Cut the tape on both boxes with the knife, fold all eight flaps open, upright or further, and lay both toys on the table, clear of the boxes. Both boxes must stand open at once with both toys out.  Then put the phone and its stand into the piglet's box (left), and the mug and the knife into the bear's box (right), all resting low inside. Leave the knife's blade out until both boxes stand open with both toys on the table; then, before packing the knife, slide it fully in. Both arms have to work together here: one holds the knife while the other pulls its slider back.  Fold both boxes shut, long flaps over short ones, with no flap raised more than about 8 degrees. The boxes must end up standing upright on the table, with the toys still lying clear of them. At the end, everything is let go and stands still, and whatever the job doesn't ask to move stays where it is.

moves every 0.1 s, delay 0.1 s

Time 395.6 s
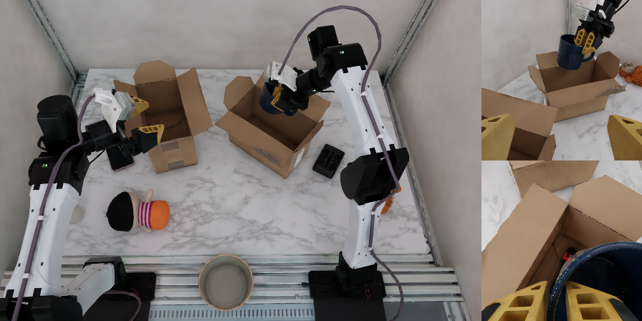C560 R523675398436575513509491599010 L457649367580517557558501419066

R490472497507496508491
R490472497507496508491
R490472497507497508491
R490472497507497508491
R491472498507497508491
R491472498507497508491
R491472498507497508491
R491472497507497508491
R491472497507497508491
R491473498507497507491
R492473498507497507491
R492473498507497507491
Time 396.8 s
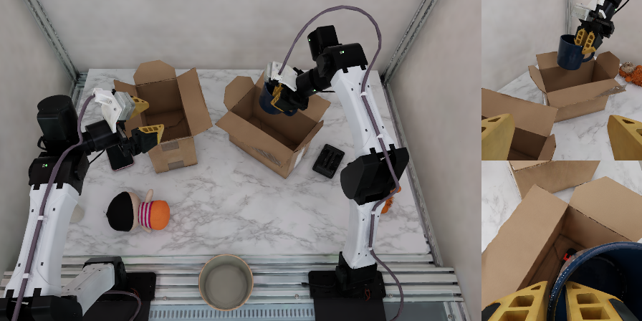C560 R522675398435575513509491599010 L457649367580517557558501419066

R493474498507497507491
R492475498506497507491
R492475498506497507491
R492475498506497507491
R493476498506497507491
R493477498506497506491
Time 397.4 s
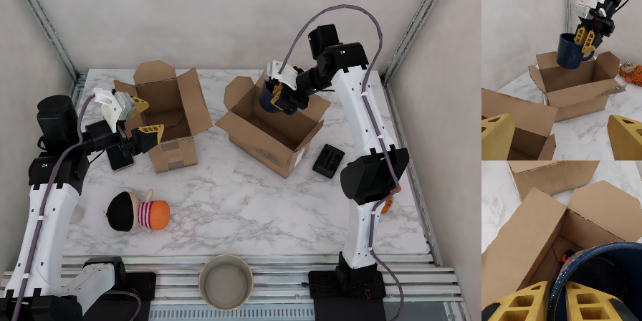C560 R522673398434574514509490599010 L457649367580517557558501419066

R494480498505498505491
R495483497505498505491
R495484497504498504491
R495484497504498504491
R495484498504498504491
R496484498504498504491
R496484498504498504491
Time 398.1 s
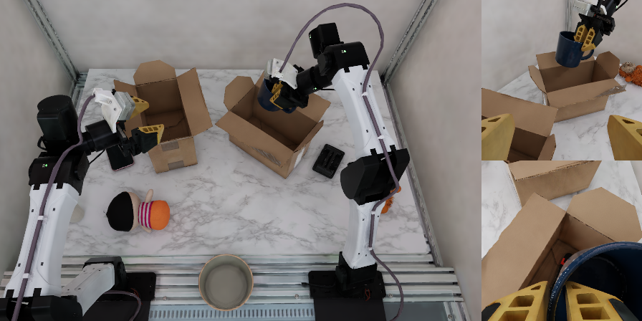C560 R522672398433573514509489599010 L457649367580517557558501419066

R496485498504498504491
R496486497504498504491
R496486497504498504491
R492497498504497503491
R489508498504497503491
R489518499504497502491
R488518499505497502491
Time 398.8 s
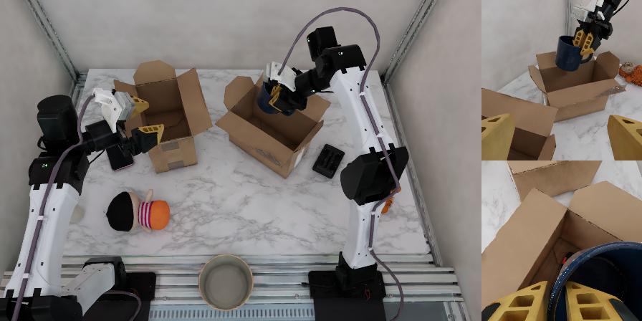C560 R521678398434574511508492599010 L457649367580517557558501419066

R488512503505499501491
R488510507503502500491
R491499507504503500491
R491507508500504500491
R491518508495505501491
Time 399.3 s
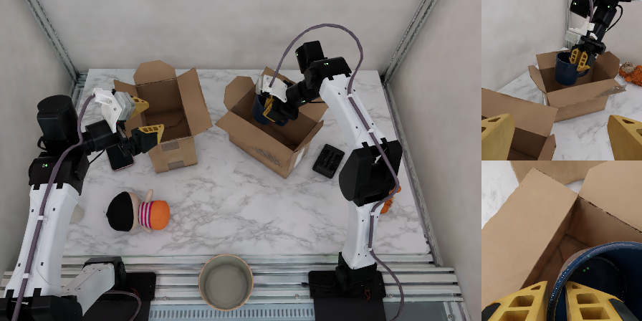C560 R518688398435575509507495600010 L457649367580517557558501419066

R490526510490505503491
R488533512486505505491
R487537507481506504491
R486533503480507503491
R487525508488507500491
